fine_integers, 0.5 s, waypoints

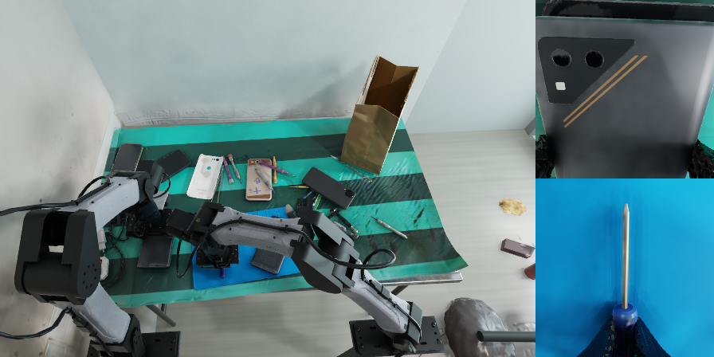R 199 107 15, 3 -1 -100, 0 -100 1, 11. L 283 284 24, -3 4 -100, -4 -100 -4, 80. Camera -109 5 864, 56 -3 -83, -6 -100 0
19873,10692,1544,31277,64,519,1125,28302,28363,2434,-31014,662,431,7955

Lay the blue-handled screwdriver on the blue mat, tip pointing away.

20734,10676,1745,31253,-75,1064,0,28541,28126,2343,-31410,809,288,6270
